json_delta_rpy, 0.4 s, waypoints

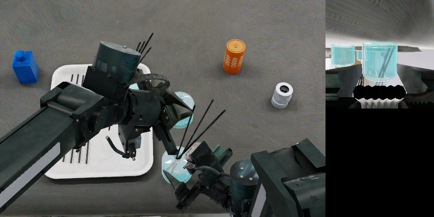R 406 -38 48, 63 73 -26, -76 65 -2, 68. L 400 -48 257, 31 -73 -60, -93 -37 -3, 2. Camera -3 -9 879, 55 1 -83, 1 -100 0

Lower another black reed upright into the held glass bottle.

{"right": {"position": {"x": -2.0, "y": -2.0, "z": -5.9}, "rotation": {"roll": -0.6, "pitch": 1.6, "yaw": -0.3}, "grip": 0.62}, "left": {"position": {"x": 2.0, "y": 2.0, "z": -20.0}, "rotation": {"roll": -0.6, "pitch": -0.9, "yaw": -0.1}, "grip": 0.17}}
